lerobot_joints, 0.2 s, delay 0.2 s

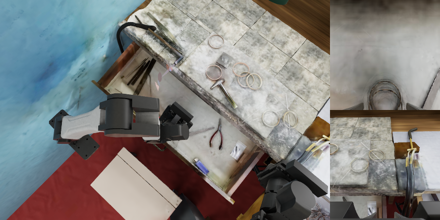R joints 8 79 35 9 6 5, 359 -266 70, 82 1 -57, 1 -100 -1, 31. L joints -47 140 49 31 -32 -38, 302 82 -180, 68 4 -73, 3 -100 -4, 74. Camera 149 -7 755, 18 17 -97, 68 -74 -1
{"right_j1.pos": 8.5, "right_j2.pos": 79.2, "right_j3.pos": 35.0, "right_j4.pos": 8.9, "right_j5.pos": 6.5, "right_j6.pos": 5.1, "right_grip.pos": 42, "left_j1.pos": -46.8, "left_j2.pos": 139.9, "left_j3.pos": 49.5, "left_j4.pos": 31.3, "left_j5.pos": -31.6, "left_j6.pos": -38.5, "left_grip.pos": 100}

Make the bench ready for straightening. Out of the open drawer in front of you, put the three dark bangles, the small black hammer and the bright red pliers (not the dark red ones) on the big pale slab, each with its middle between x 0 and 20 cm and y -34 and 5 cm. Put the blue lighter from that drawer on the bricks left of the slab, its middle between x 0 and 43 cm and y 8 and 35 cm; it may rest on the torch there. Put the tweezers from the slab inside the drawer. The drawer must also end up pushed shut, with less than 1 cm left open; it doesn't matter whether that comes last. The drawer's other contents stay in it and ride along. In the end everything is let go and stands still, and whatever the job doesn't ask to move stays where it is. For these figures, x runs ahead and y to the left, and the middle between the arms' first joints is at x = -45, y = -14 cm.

{"right_j1.pos": 8.5, "right_j2.pos": 79.2, "right_j3.pos": 35.0, "right_j4.pos": 8.9, "right_j5.pos": 6.5, "right_j6.pos": 5.1, "right_grip.pos": 41, "left_j1.pos": -46.8, "left_j2.pos": 140.8, "left_j3.pos": 49.5, "left_j4.pos": 32.2, "left_j5.pos": -30.2, "left_j6.pos": -37.4, "left_grip.pos": 100}
